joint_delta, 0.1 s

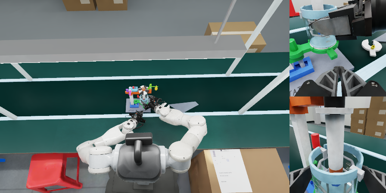R joints -27 -52 -17 -77 73 -24 -7, 556 -32 135, 72 65 -23, 67 -74 -1, 72. L joints 69 -54 -26 -103 -47 16 29, 448 -6 97, 75 -45 -48, -52 -86 -1, 0. Camera -152 -30 1395, 50 0 -86, -2 -100 -1

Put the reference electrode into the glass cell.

R499500500500500499500459
